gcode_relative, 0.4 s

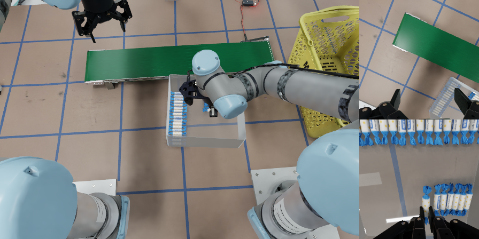R 357 -135 47, -1 -21 -98, 99 -10 1, 11. L 477 199 342, -1 5 -100, 43 -90 -5, 89. Camera -38 20 897, 39 -2 -92, -6 -100 -1

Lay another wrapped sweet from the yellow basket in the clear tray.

T1 G91 G1 X0.4 Y0.5 Z-0.2 A0.0 B0.0 C0.0 S0.0
T2 G91 G1 X0.0 Y0.0 Z0.0 A0.0 B0.0 C0.0 S89.0
